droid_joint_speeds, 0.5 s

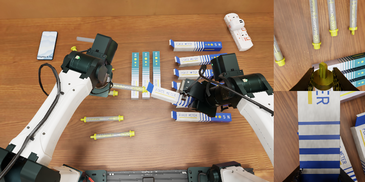R joints 8 79 61 -64 -18 -62, 248 -166 149, 11 32 -94, 94 -33 0, 32. L joints -22 94 82 -67 -8 -102, 322 145 172, 23 5 -97, 96 -16 22, 21. Camera 68 26 801, 34 0 -94, -3 -100 -1

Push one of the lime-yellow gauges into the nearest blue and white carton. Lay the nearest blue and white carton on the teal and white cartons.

[0.00, 0.00, 0.00, 0.00, 0.00, 0.00, 0.69, -0.10, -0.01, -0.01, 0.01, -0.05, -0.09, 1.00]
